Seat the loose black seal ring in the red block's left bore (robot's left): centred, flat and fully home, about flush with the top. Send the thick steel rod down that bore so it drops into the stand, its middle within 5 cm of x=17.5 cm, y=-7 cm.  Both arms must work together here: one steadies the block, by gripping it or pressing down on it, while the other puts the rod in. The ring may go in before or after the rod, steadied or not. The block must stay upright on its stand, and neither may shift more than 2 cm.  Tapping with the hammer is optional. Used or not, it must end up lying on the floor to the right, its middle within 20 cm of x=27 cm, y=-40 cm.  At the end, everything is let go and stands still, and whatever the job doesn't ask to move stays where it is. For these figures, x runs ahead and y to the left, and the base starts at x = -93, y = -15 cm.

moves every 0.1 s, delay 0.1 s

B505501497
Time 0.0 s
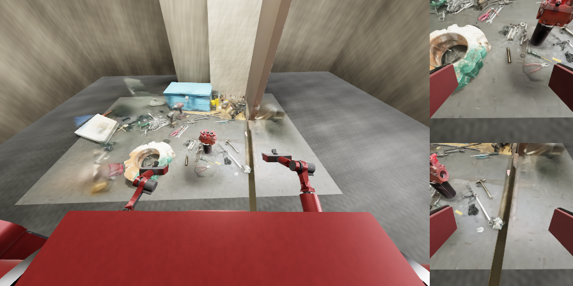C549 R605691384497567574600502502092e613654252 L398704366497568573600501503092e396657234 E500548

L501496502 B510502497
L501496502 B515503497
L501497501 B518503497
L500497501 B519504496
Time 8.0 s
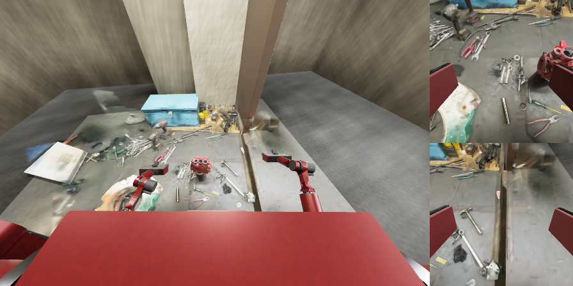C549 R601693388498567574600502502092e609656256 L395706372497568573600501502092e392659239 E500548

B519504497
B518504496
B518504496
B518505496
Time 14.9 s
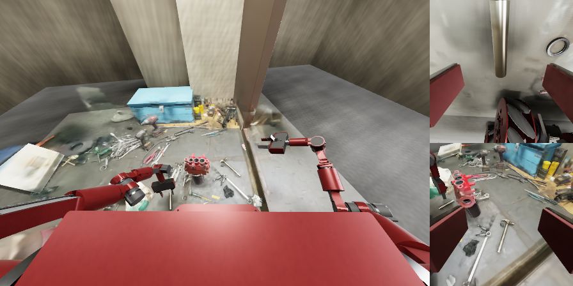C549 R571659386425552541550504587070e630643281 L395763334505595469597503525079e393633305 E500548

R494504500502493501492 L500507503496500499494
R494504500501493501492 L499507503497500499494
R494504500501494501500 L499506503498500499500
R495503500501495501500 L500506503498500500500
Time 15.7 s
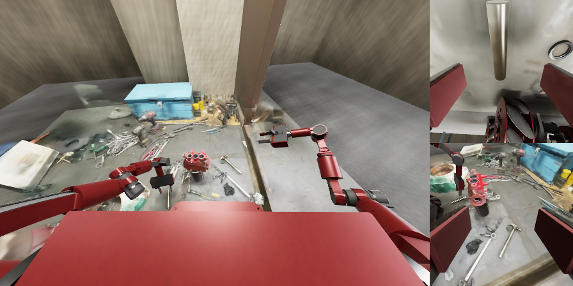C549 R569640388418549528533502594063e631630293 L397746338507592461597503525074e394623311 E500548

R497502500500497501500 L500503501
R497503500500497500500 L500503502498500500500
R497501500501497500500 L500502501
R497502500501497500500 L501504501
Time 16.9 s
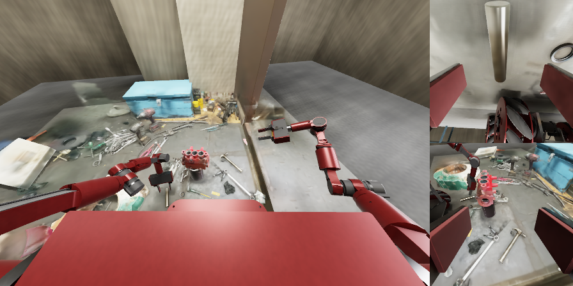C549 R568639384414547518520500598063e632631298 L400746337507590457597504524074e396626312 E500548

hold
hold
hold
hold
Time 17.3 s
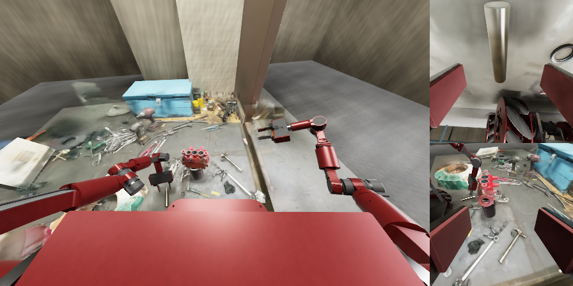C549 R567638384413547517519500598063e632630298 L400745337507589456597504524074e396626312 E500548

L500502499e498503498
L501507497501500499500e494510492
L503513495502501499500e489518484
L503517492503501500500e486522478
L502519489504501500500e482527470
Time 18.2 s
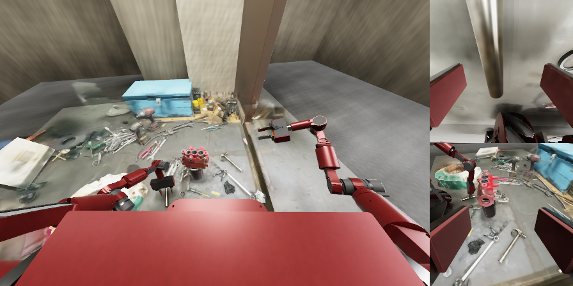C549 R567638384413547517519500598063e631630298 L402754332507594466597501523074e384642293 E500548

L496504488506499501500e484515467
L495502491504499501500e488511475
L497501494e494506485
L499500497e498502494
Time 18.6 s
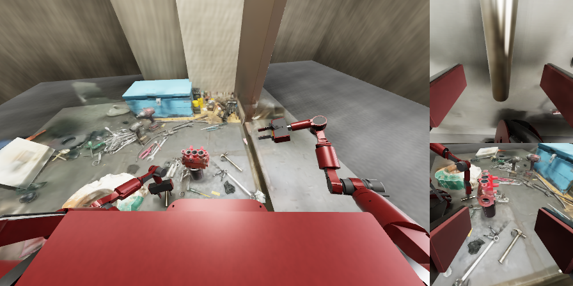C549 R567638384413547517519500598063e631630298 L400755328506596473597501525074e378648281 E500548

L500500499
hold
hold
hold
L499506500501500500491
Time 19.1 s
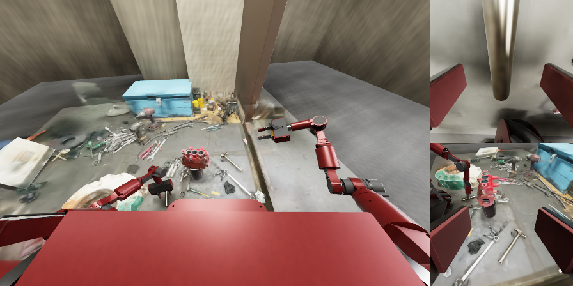C549 R567638384413547517519500598063e631630298 L400755328506596473597501525074e378648280 E500548

L499511499501500500491
L500512498500500500492
L500512499500500500494
L500511499500500500495
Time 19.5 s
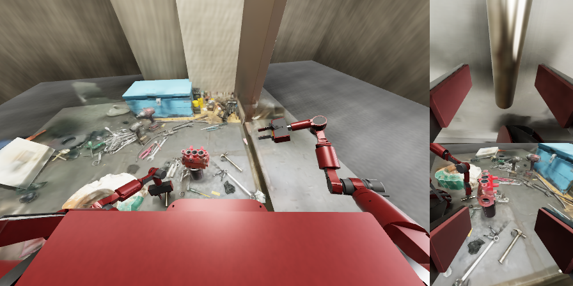C549 R567638384413547517519500598063e631630298 L399759327506596474597501525063e379648280 E500548

L500509500
L500508500
L501507500
L501505500
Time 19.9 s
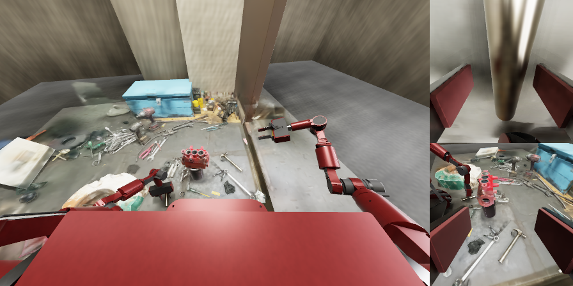C549 R567638384413547517519500598063e631630298 L399763327506596474597501525060e381648282 E500548

L500503500
L500502501500500500460
L500501501500500500460
L500500501500500500466
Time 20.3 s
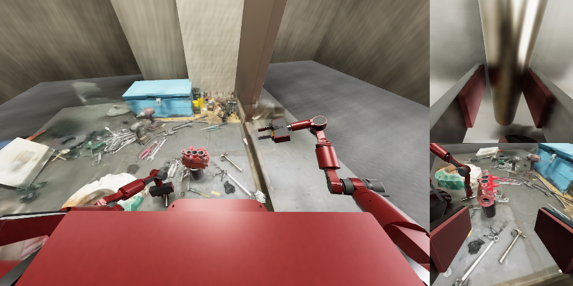C549 R567638384413547517519500598063e631630298 L399764327506596474597501525032e382648283 E500548

L500500500500500500472
L500500500500500500472
L500501499500500500472
L501495500
L500489500
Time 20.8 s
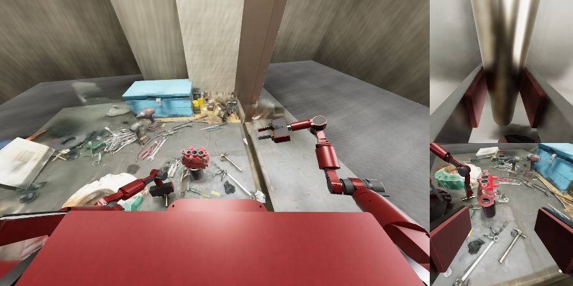C549 R567638384413547517519500598063e631630298 L400764327506596474597501525029e382648282 E500548

L499493499
L499492499
L500488500
L500487500
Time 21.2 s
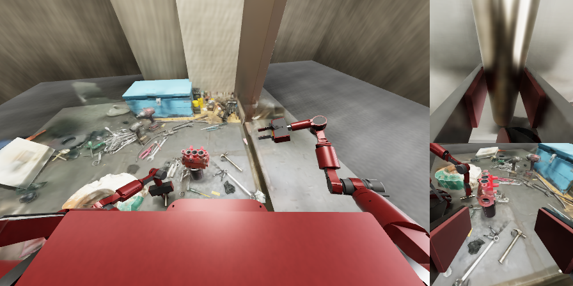C549 R567638384413547517519500598063e631630298 L400759326506596474597501525029e379648280 E500548

L500489500
L499495500
hold
hold
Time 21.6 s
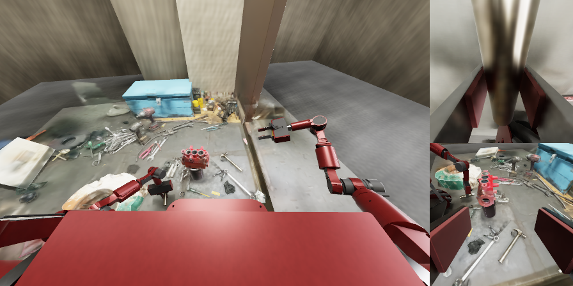C549 R567638384413547517519500598063e631630299 L400756327506596474597501525029e377649278 E500548

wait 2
R490506502e494502502
R463521506499501500500e478508502
R430538509498501501500e457515502
R402550504e441518500
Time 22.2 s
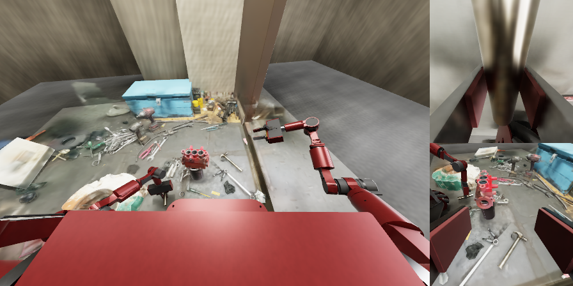C549 R556643386413547518520500598063e624632299 L400756327506596474597501525029e377649278 E500548

R387554495499500500500e432519495
R383550486e430516490
R392541478501500500500e436512486
R414529477e449508486
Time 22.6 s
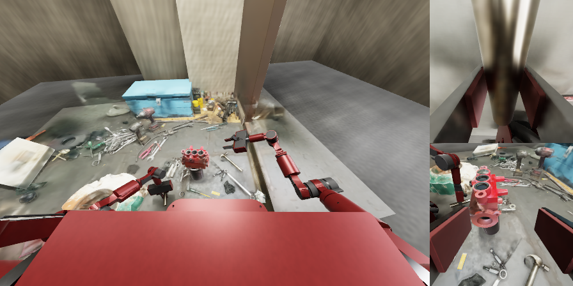C549 R509665384413547518521501598063e598639297 L400756327506596474597501525029e377649278 E500548

R447517482501499500500e468504491
R480507493e488501497
R496502499
hold
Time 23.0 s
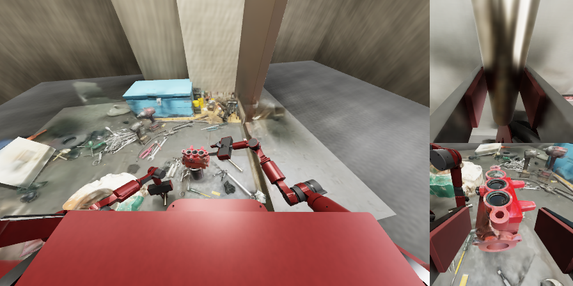C549 R490671378413547517520500598063e585641293 L400756327506596474597501525029e377649278 E500548

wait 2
L499498504501500500490e499500500
L497493514504502501490e495499500
L494486527509504503490e491498500
L492477539513505505490e487497500
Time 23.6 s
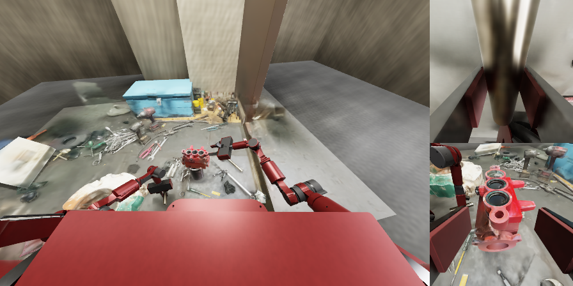C549 R490671378413547518520500598063e585641293 L399753331505598478597501523029e375648278 E500548

L492468547517506505490e484495500
L495458553520508505490e481494499
L498448555522509505490e480492501
L505438555524509504490e478491501
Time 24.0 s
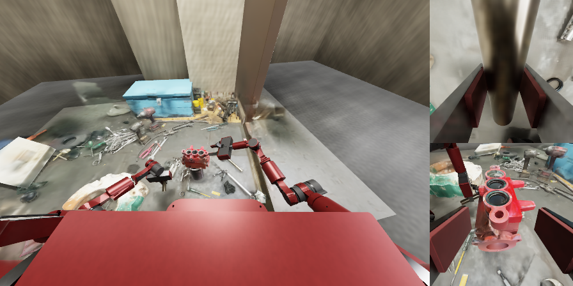C549 R490671378413547518520500598063e585641293 L397737352496600506599503514029e368646278 E500548

L511430550525509503490e478490501
L517423543525509502490e478489500
L522419534525509500490e477488500
L527417524524509498490e477488499
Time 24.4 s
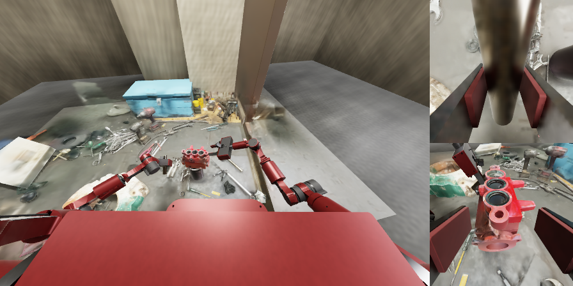C549 R490671378413547518520500598063e585641293 L403705373497590543600503502029e359641278 E500548

L528418514522509497490e480488499
L527420506521509495490e480488499
L525427500518508494490e482489499
L521437495515506495490e486491500
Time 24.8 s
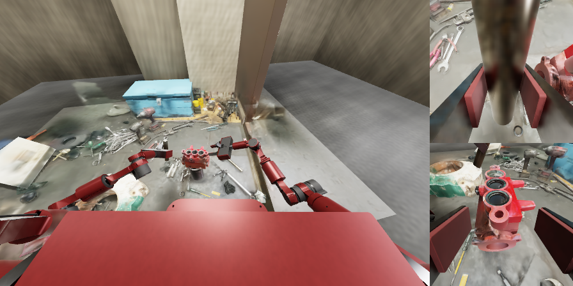C549 R490671378413547518520500598063e585641293 L415670379509571570599498489029e350636278 E500548

L517448492512505496490e489492500
L512462493508504497490e492494499
L506478496505502498490e495497499
L502493499e497499499
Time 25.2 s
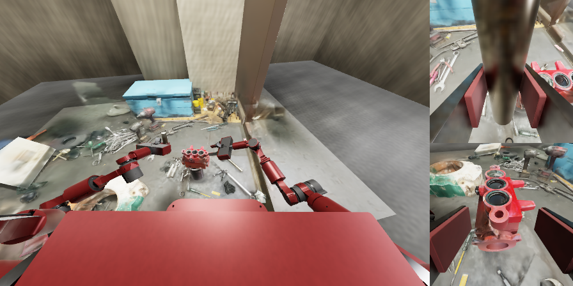C549 R490671378413547518520500598063e585641293 L422650376518558579598495481029e346633278 E500548

hold
hold
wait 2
L506500502502501499490e505506498
L520500509506502497490e521521491
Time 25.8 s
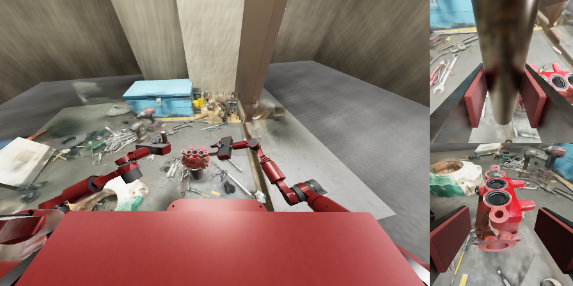C549 R490671378413547518520500598063e585641293 L422649377519557580598494481029e347634277 E500548

L535501515511503496490e541538483
L545503515514503495490e559548472
L544505512515502497490e569548463
L540509507514500499490e573541459
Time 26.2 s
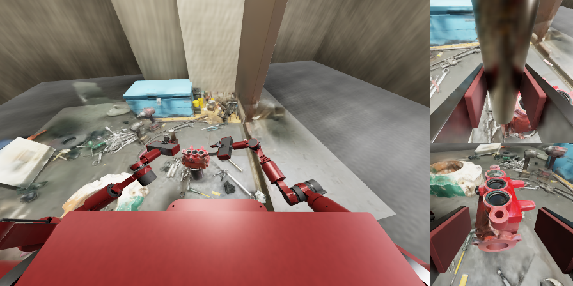C549 R490671378413547518520500598063e585641293 L437649383525541588597494475029e364648269 E500548

L535512501512500501490e569531459
L528513497508500502490e557520465
L516508497504499501490e535510479
L506504498e513503493
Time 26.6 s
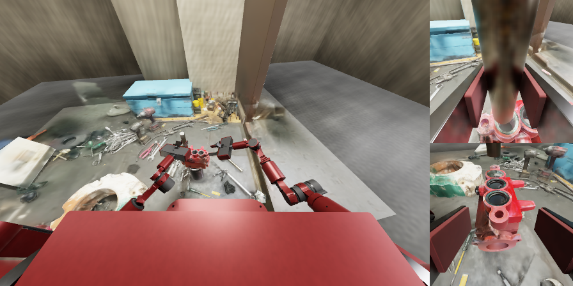C549 R490671378413547518520500598063e585641293 L450653383525527593597500475029e389660254 E500548

hold
hold
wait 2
R497504500500500500493 L501502501
R495508500500500500493 L500505501
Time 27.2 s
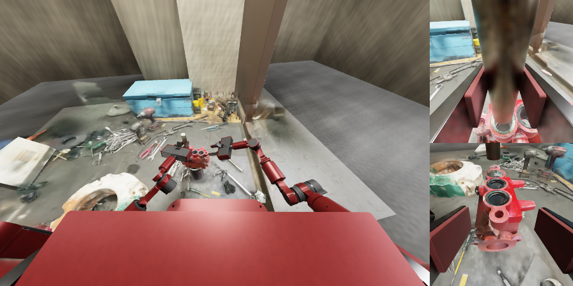C549 R490672378413547518520500598060e585641293 L451654383524527593597500475029e392660252 E500548

R494508500 L500506501
R496505500 L500504500
R496504500500501500495 L501503500
R496506500500501500495 L501504501
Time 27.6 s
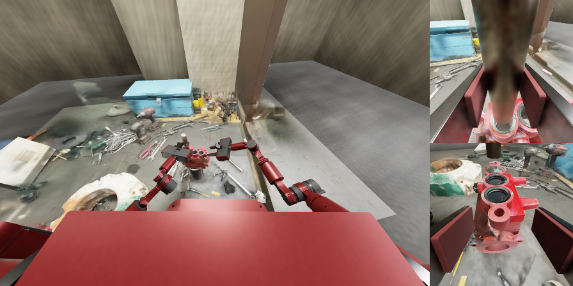C549 R488674379413547518521500598055e584641293 L451656383524527593597500475029e393660251 E500548

R495507500 L500505500
R496506500 L500504500
R497504500 L500503500
R497504500 L500503500
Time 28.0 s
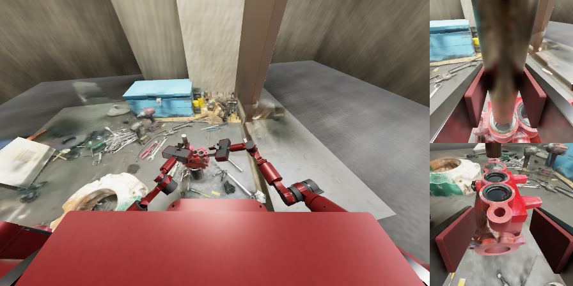C549 R487677378414547518521500598053e582640293 L451657383524527593597500475029e393661251 E500548

R497504500 L500503500
R497504500 L500503500
R497503500 L500503500
R498503500 L500502501
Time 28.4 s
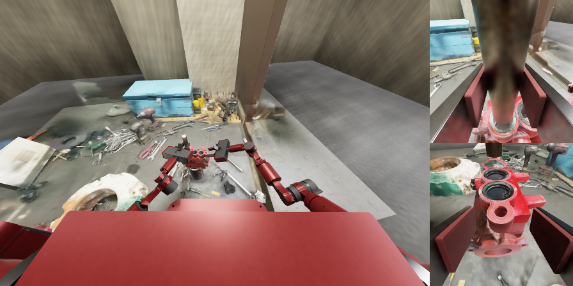C549 R485678378414547518521500598053e581640293 L452658383524527593597500475029e393661250 E500548

R498503500 L500502501
R498503500 L500502500
R498502500
R499502500 L500502500
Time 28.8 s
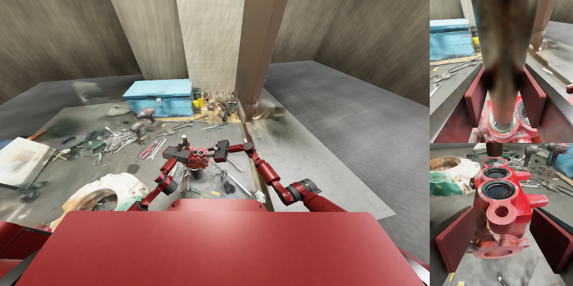C549 R485679378414547518521500598053e580640293 L452659384524527593597500475029e394661250 E500548

R499502500500500500494
R498502500500501500494 L500502500
R498502500 L500502500
R498502500 L500502500
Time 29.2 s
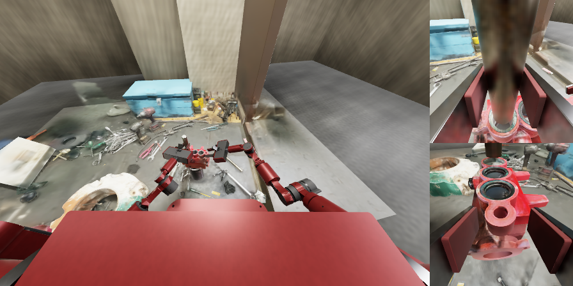C549 R484680379414547519522500598048e580640293 L452660384524527593597500475029e394661250 E500548

R499503500 L500502500
R499503500 L500502500
R498503500 L500502500
R498502500 L500502500
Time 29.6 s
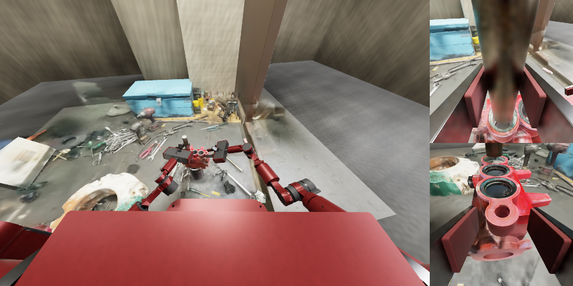C549 R483681379414547519522500598048e579640293 L452660384524527593597500475029e394661250 E500548

R499501500500500500471
R500501500500500500471
R500501500500500500491
R500500500500500500491
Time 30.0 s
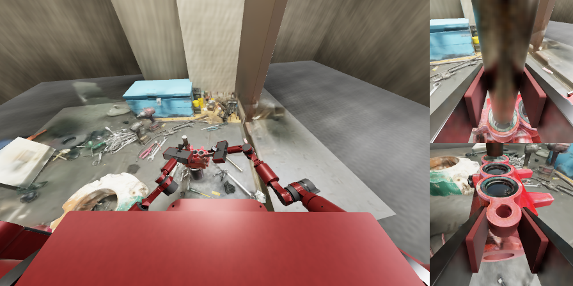C549 R483681378414547519522500598028e579640293 L452661384524527593597500475029e394661249 E500548

R500500500500500500491
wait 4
L499503499
L499504499
L500506500
L500506500
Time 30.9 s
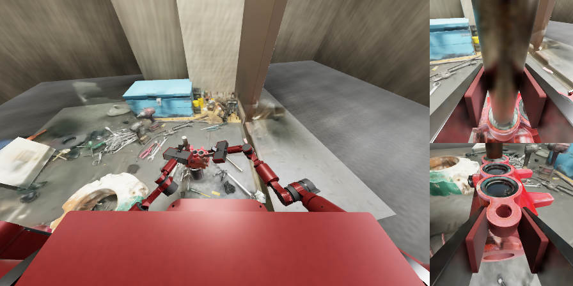C549 R483681378414547519522500598028e579640293 L451662383524527593597500475029e394661249 E500548

L500506500
L500507500
L500505500
L500504500
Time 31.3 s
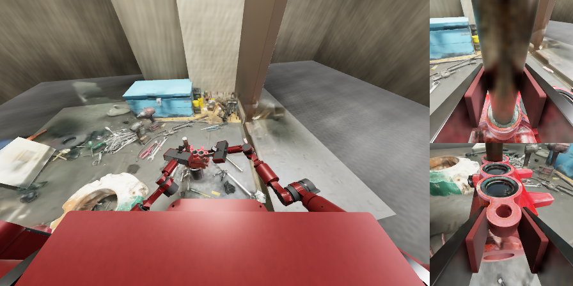C549 R483681378414547519522500598028e579640293 L451664383524527593597500475029e395661248 E500548

L500505500
L500505500
L500505500
L500503500
